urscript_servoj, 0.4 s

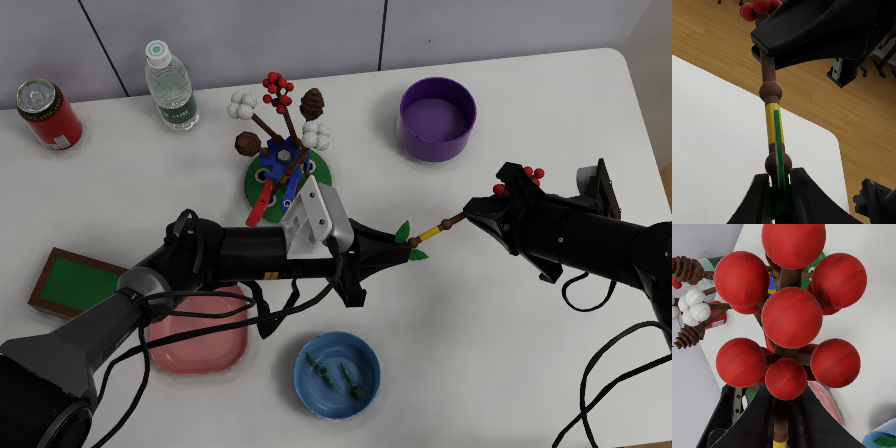R joints -5 69 -42 61 46 5, 304 -194 245, 55 59 -60, -46 -38 -80, 7. L joints -34 109 -64 79 -53 -82, 278 -100 220, 0 -96 -27, -84 -15 52, 10. Camera 17 -1 1018, 35 -4 -94, -12 -99 0
servoj([-0.0888, 1.2001, -0.7335, 1.0667, 0.8098, 0.0911]) # right
rq_move(238) # right
servoj([-0.6003, 1.9044, -1.1088, 1.3841, -0.9278, -1.4395]) # left
rq_move(230) # left

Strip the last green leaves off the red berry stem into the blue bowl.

servoj([-0.0888, 1.2001, -0.7336, 1.0665, 0.8044, 0.0911]) # right
rq_move(255) # right
servoj([-0.6008, 1.9088, -1.1101, 1.3744, -0.9278, -1.4274]) # left
rq_move(255) # left
